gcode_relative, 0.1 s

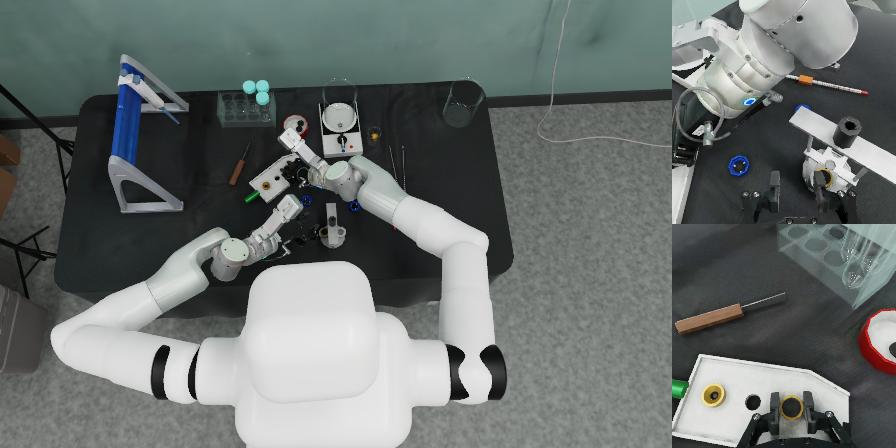R 561 115 24, 47 61 -64, 79 -61 0, 22. L 377 52 89, 55 -62 -56, -77 -64 -3, 32. Camera -42 -16 1229, 34 0 -94, 0 -100 0

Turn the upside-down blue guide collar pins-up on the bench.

T1 G91 G1 X-0.4 Y-1.0 Z7.7 A0.0 B0.0 C0.0 S15.1
T2 G91 G1 X10.0 Y2.4 Z-7.9 A-1.5 B-1.4 C4.2 S33.2
